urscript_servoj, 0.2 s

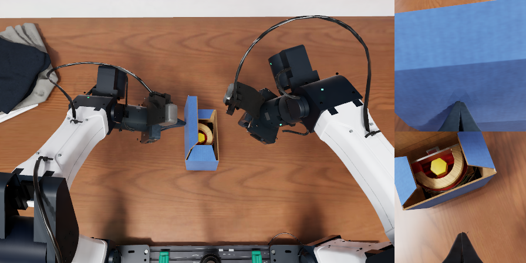R joints 19 89 76 -58 -23 -46, 303 -76 185, 15 47 -87, 93 -37 -4, 0. L joints -7 97 60 -36 63 78, 314 70 155, 5 -89 -44, -99 0 -11, 0. Camera 61 32 795, 34 0 -94, 0 -100 0
servoj([0.3343, 1.5607, 1.3261, -1.0140, -0.4092, -0.7950]) # right
rq_move(255) # right
servoj([-0.1191, 1.6965, 1.0514, -0.6321, 1.0909, 1.3644]) # left
rq_move(255) # left

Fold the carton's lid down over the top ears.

servoj([0.3877, 1.5345, 1.2953, -0.9728, -0.2518, -0.4986]) # right
servoj([-0.2138, 1.7090, 0.9398, -0.3162, 1.1588, 1.0478]) # left
